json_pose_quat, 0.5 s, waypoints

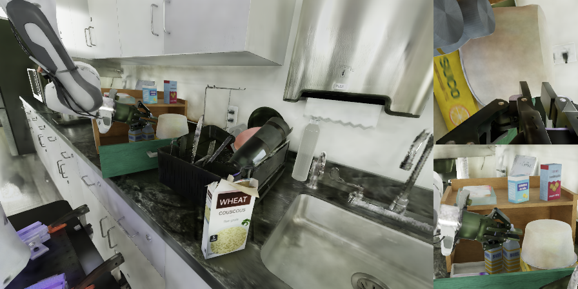R 516 203 180, 94 -18 -28, 22 -30 93, 19. Camera 91 -488 352, 75 58 -32, 63 -77 9
{"arm": {"position": [0.516, 0.203, 0.180], "rotation": [0.407, 0.677, 0.427, 0.440], "gripper": 0.019}}

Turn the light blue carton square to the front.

{"arm": {"position": [0.519, 0.288, 0.263], "rotation": [0.022, 0.799, 0.218, 0.560], "gripper": 0.018}}
